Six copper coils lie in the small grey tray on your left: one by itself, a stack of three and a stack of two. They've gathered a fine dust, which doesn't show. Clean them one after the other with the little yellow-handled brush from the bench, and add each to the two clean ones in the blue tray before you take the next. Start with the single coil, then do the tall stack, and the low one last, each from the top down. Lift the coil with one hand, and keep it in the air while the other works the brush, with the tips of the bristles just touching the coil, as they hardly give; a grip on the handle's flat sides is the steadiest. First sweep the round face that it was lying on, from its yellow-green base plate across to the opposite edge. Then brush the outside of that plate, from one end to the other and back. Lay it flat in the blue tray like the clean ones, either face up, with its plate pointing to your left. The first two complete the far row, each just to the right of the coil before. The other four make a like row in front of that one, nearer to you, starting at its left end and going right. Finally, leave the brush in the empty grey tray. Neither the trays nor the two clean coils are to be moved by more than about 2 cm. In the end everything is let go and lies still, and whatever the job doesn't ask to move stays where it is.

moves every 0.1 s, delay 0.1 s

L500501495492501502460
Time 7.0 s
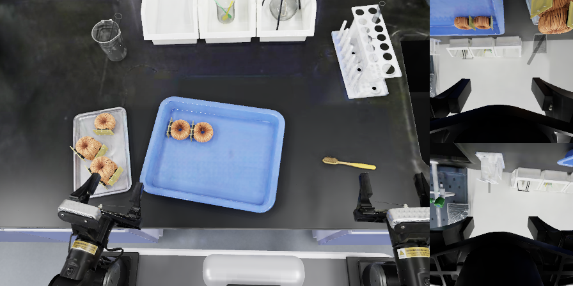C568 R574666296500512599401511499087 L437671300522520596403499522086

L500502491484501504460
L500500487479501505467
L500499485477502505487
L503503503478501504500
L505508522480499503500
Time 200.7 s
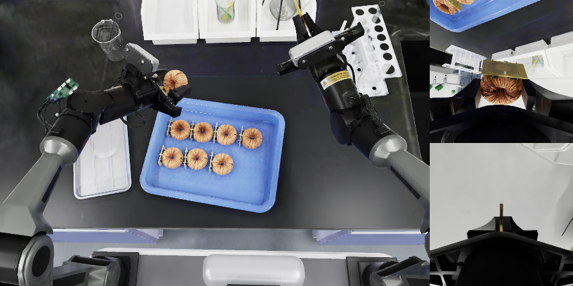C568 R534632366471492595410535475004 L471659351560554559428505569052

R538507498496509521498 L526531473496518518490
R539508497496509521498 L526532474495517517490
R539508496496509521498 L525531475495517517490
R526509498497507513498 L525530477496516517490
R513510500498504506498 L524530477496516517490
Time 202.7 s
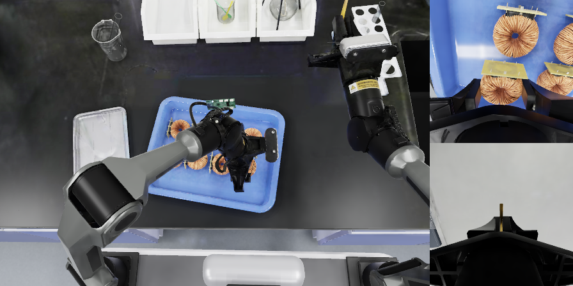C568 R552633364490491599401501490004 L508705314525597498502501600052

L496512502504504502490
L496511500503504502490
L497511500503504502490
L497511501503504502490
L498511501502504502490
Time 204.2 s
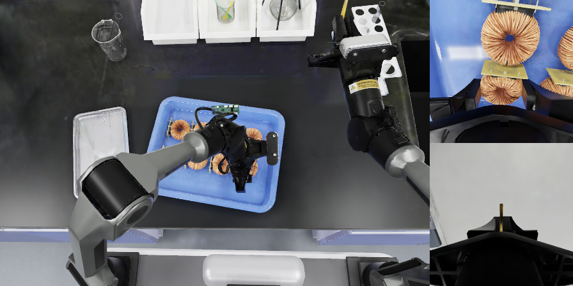C568 R552633364490491599401501490004 L509712316525597500505499600052

L498500500
hold
hold
hold
hold
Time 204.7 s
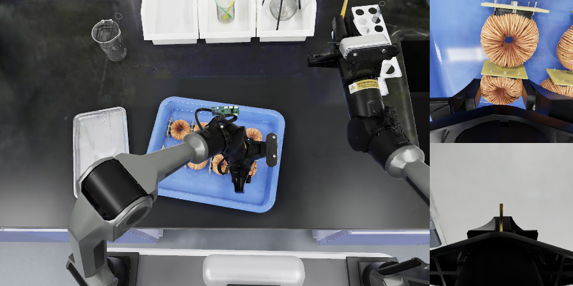C568 R551633364490491599401501490004 L509712316524597500506498600052

L499500500500500500514
L499500500500500500511
L500485500500500500508
L499471499
L499474499
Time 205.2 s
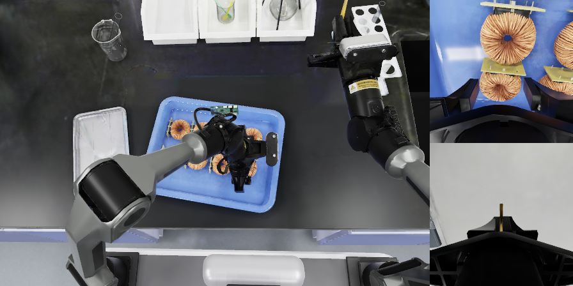C568 R551633364490491599401501490004 L509710316525597501506497600063

L499468499
L499465499
L499465499
L489472509500493500523
L479480519500488499523
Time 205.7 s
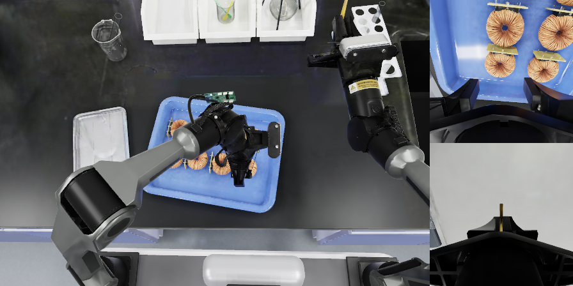C568 R551633364490491599401501490004 L509695316525597502506497600069

L476486523501486499511
L471488525501484499500
L468488523501483499500
L470491520501484499500
R487503507497496503498 L469491519501484499500
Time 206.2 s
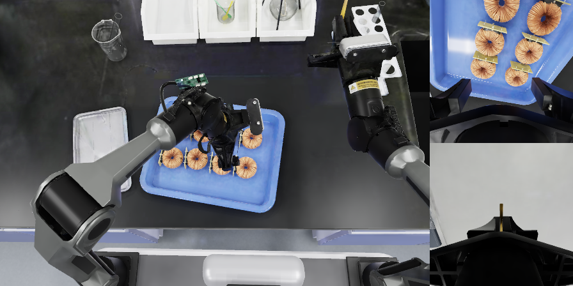C568 R551633364490491599401501490004 L499687325527596510486493599085

R474506513494493507498 L469492519501484498500
R466508517492491509498 L469492519501484498500
R460509516490490510498 L468492519502484498500
R459509515490490510498 L468492519503484498500
R459508514490491509498 L469492519503484498500
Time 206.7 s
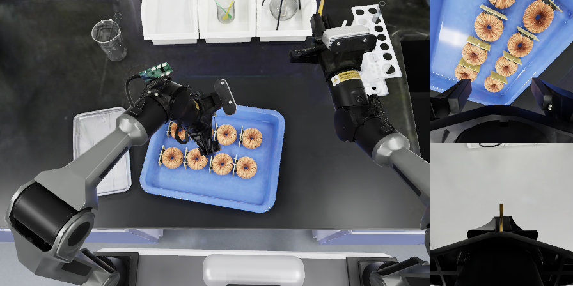C568 R540637369481498598402492481004 L485682332526595518466492594085

R459507512490491509498 L469492518503484497500
R459506510489491509498 L468492517503484497500
R459506508489492510498 L468492517503483497500
R458506506489492510498 L468492516503483498500
R458505504489492510498 L467493515504484498500
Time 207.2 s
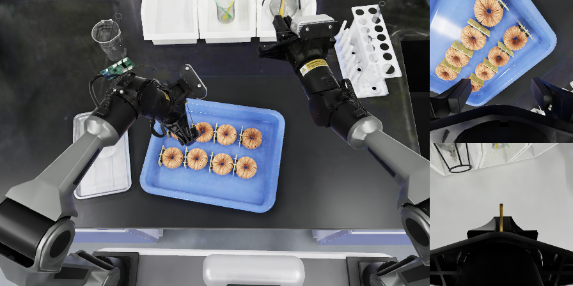C568 R523643374469511594407477472004 L471676337524593527446490584085

R458505502489492510498 L467493514504484498500
R473499500493495507498 L478497512503489498500
R472498498493495506498 L478498511503488498500
R468498498492494507498 L474497511503487498500
R461499497490494508498 L468495511504485498500
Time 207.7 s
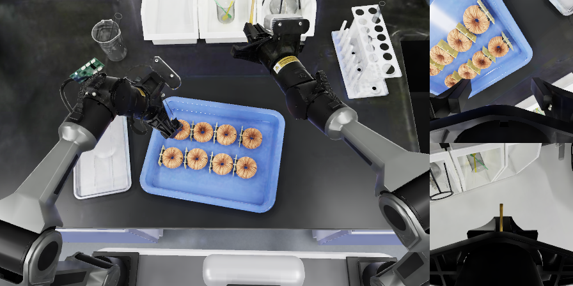C568 R508649376460521589412465468004 L460672340521591535432488572085

R472496496493496507498 L477497511503489499500
R472497494493495505498 L477497510503489499500
R468497493492495507498 L474497509503487498500
R463497492490494508498 L468496509504485498500
R474493492493495506498 L477498509503488498500
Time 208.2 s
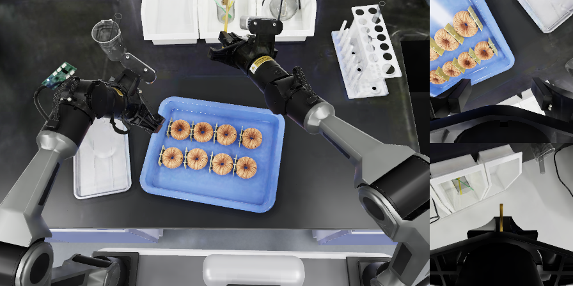C568 R494655375452529583417454468004 L448668340517590541420488559085

R473494490492496506498 L477498508504488499500
R469494488491495506498 L473497507504487499500
R464496487490494506498 L468496507505485498500
R474492489493496505498 L476498509504489499500
R474492486492496505498 L477498508504489499500
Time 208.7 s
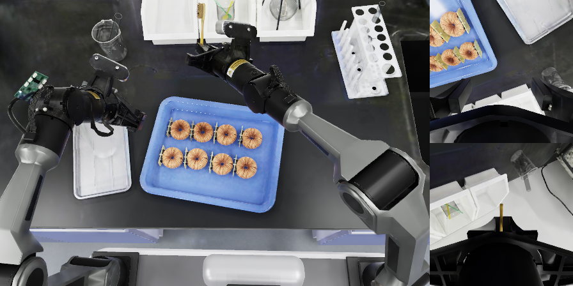C568 R482660372446537575421447469004 L438665340511588547412487545085

R471492484491496506498 L473497506504487499500
R466493482489496506498 L468496505504485498500
R476490486493497505498 L476499507504489499500
R477491483492496504498 L476499506504489499500
R473491480492496504498 L473498504504487499500
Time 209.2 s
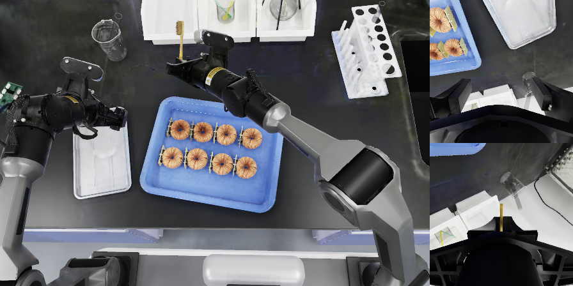C568 R468667367440546566425439474004 L428662338505585552405488529085

R468492478489496505498 L469496502505485499500
R477488482492497505498 L476498505504489500500
R477489479492496503498 L476499504504489500500
R474489476491496503498 L473498503505488499500
R471490474489496504498 L468497501505485499500
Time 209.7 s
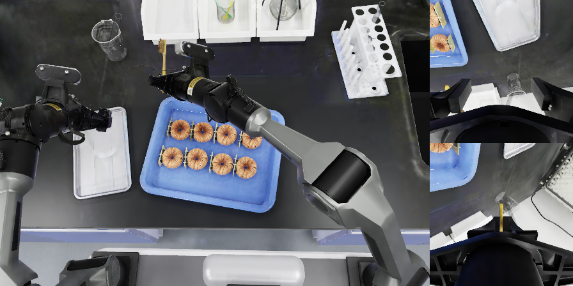C568 R457673360437553557427435478004 L418659334498583556402488513085

R480486479492497504498 L476499504504489500500
R480488477492497503498 L477499503504489500500
R478488474490497503498 L473498501505488500500
R474489469488497503498 L469497499506485499500
R482485475491497503498 L476498503505489500500
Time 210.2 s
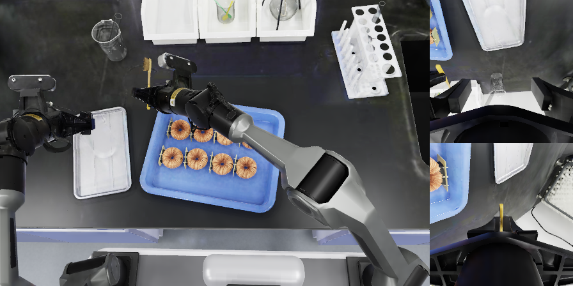C568 R447680352435560547428432485004 L409656330489580559401490496085

R482486473491497503498 L476499502504489500500
R479487469491497502498 L473498500505488500500
R477489466489497502498 L469497497506485500500
R484485473491497502498 L476499501504489501500
R486485471491497501498 L476499500504489501500
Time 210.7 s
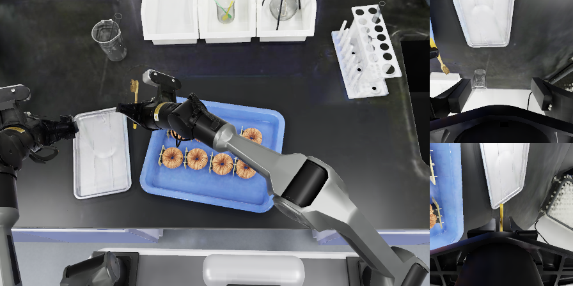C568 R438686342434566536428432492004 L401654324481577561403492479085

R484486467490497501498 L474498498505488501500
R482488463488497501498 L470497495506486500500
R487484470491497501498 L476498500505490501500
R488485468491497500498 L477498499505489501500
R487486463490497500498 L476498497505488501500
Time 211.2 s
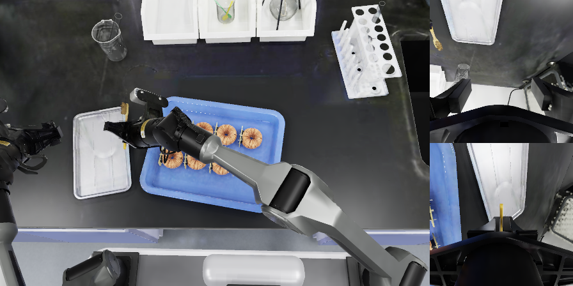C568 R431692331435571526426433497004 L394652318472574561407494464085

R485487459488497499498 L472497493506486501500
R490484468491498500498 L476498498504489501500
R487487476495497502498 L475498496505488501500
R483489483498497504498 L474498494505487501500
R482490488500497505498 L473497492505487502500
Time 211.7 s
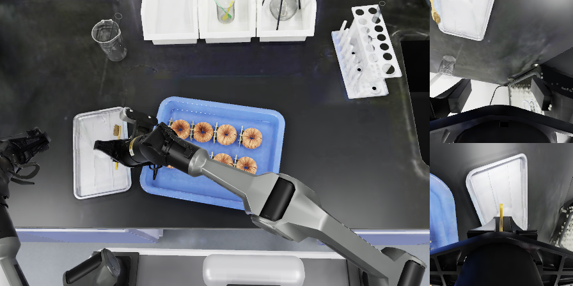C568 R425698321436575518424435501004 L388650311463571560414498449085

R487485490499498505498 L478498498504491502500
R492483491499498503498 L482499505502495502500
R495480494499499503498 L486501509501497502500
R497478495499499503498 L487501511
R498478494 L487501511
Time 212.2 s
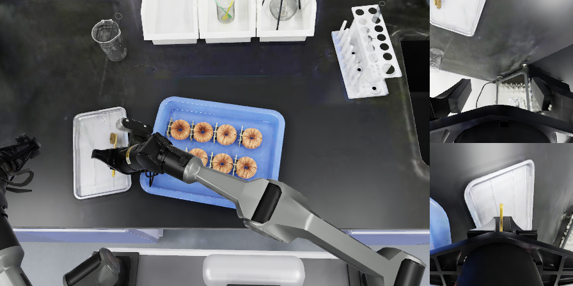C568 R421706319436575516424435500004 L385649307457569558420500441085

R498476495 L488501512
R499477494499499502498 L490502511
R500480494 L493501508
R501482494498499501498 L496500505
R501484494 L498498502
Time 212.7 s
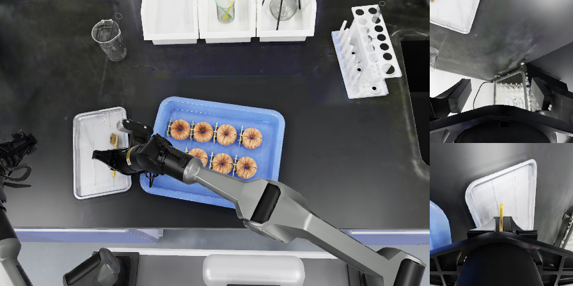C568 R421707319435574517425434500004 L382650309455569557420499439085

R501484494 L500497501
R501483494 L500497501
R501484494 L500498501
R501484494
R501484494
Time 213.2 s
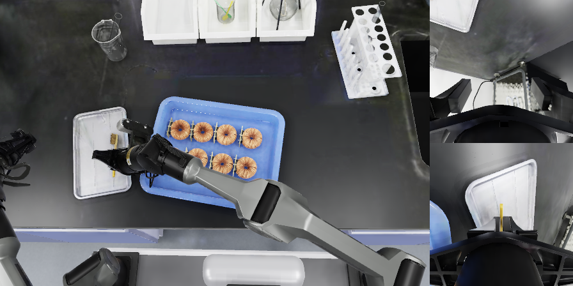C568 R421707319435574517425434500004 L381650309455568558420498439085

R501483494
R500484494
R500485495
R500487497
R499488498
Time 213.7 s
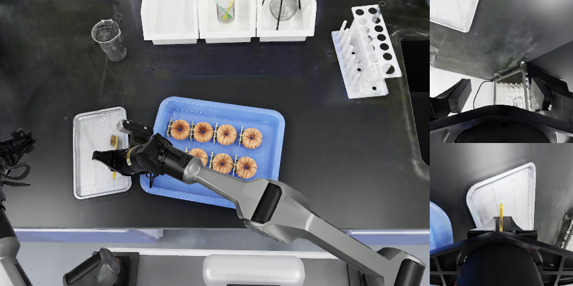C568 R421706318435575515424435501004 L381650309455568558420498440085

R499491500
R499494500
R499497500
hold
hold
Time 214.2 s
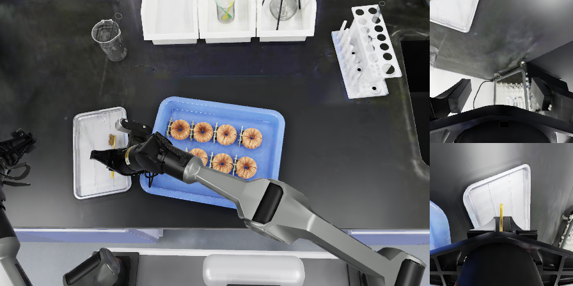C568 R421704317435574515425434501004 L381650309455568558420498440085

hold
R500499501500500500522
R500499501500500500522
R500500501500500500514
R500502501
R501503501
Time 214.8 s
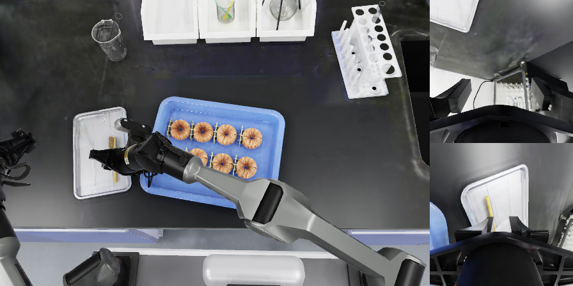C568 R421703317434574515425434501024 L381650309455568558420498440085

R501503501
R501504501
R500480501501500502500
R499457502503500506500
R507438507504502507540
R516427512505504508540
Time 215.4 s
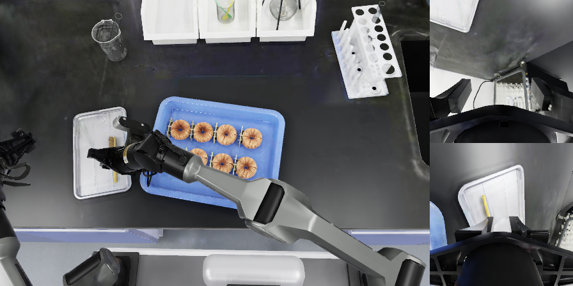C568 R421698317433573515426432500031 L381650309455568558420498440085

R533435515505507506540
R546447517505510504528
R549466515505510502515
R547479511504509500500
R545488510504508499500
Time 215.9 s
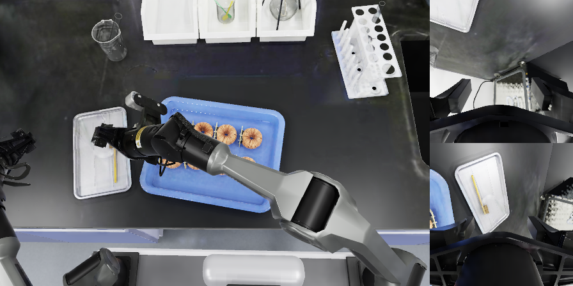C568 R435674320431568525430428504085 L381650309455568558420498440085

R530496508503506499500
R530497509503506498500
R535497508503506498500
R542497509504507497500
R531498509504506498500
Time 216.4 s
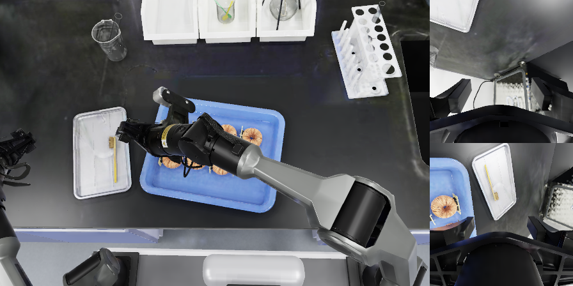C568 R450669320435569531429430508085 L381650309455568558420498440085

R530498510503506498500
R535500509503506497500
R542501509503507496500
R531503509503505497500
R530503509503505497500
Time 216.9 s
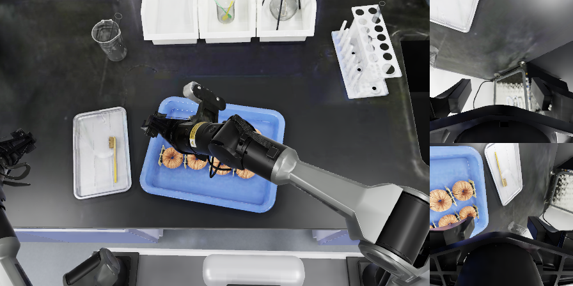C568 R465663321439569539429431512085 L381650309455568558420498440085

R534504509503506496500
R541504509503507495500
R530506509502506496500
R531507509502505495500
R535508508502506494500
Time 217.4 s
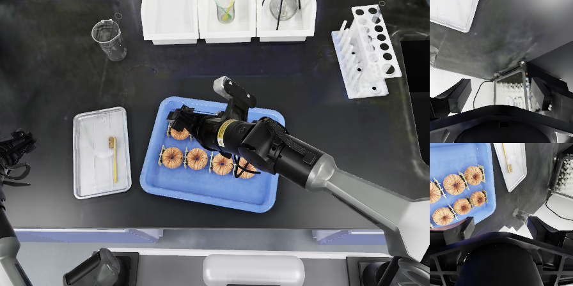C568 R478658322443568546429431515085 L381650309455568558420498440085

R543509508501507493500
R532511508501505494500
R532512508501505493500
R535512508501505493500
R542511508500507492500
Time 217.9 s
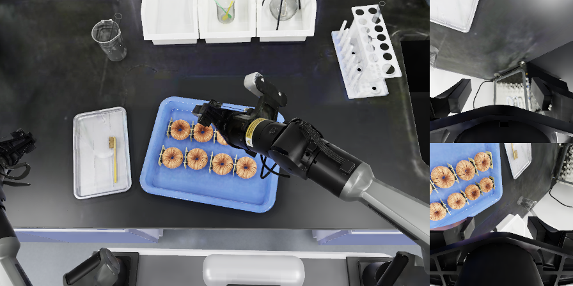C568 R492653322448568552430431518085 L381650309455568558420498440085

R531513508500505493500
R531514508500505492500
R535514509500505492500
R542513510500507491500
R531515509500505492500
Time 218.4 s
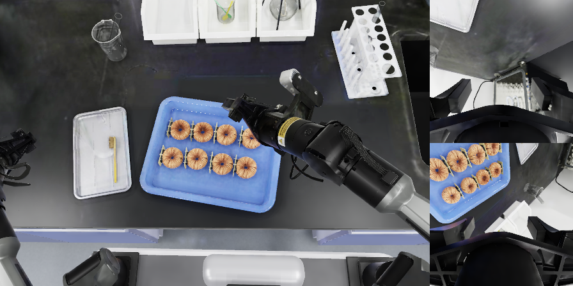C568 R507649323454567558430432523085 L381650309455568558420498440085

R531515509499504492500
R535515510499505491500
R539514510499506491500
R530516509498504492500
R525517509497503492500
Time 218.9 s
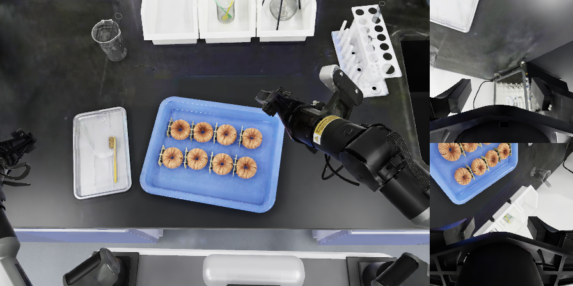C568 R522645323461566564430433526085 L381650309455568558420498440085

R522519509497503492500
R520519509497503492500
R518520510496503493500
R514520510496502493500
R511521510496502494500
